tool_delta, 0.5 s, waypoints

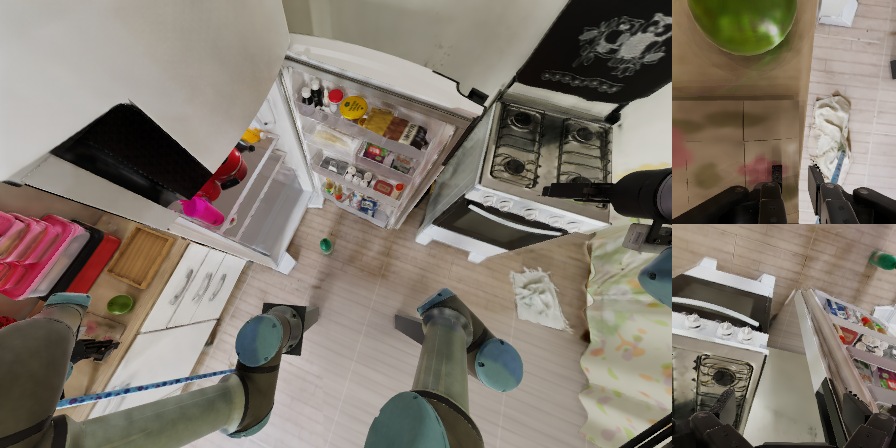R 475 440 211, 4 89 46, -99 -2 11, 87. L -834 833 -162, 0 100 0, 96 0 -28, 24. Camera 850, -4 95 32, 100 4 0

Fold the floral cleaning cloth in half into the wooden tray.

L500511495500500500477
